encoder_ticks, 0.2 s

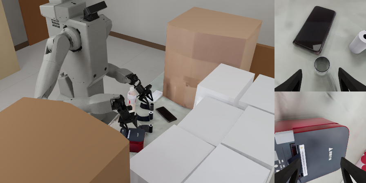R joints -23 -48 38 108 40 -12 72, 557 -203 140, 34 17 -93, 83 42 38, 62. L joints -24 7 -8 -120 8 43 -8, 453 178 68, 78 -5 -62, -6 -100 0, 54. Camera 1328 -1269 1315, -47 68 -56, 82 57 0
1788,1500,2485,3280,2501,1907,2869,62,1771,2125,1962,685,2139,2536,1952,54

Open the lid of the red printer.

1796,1504,2491,3268,2509,1910,2857,61,1788,2124,1958,720,2140,2518,1955,54
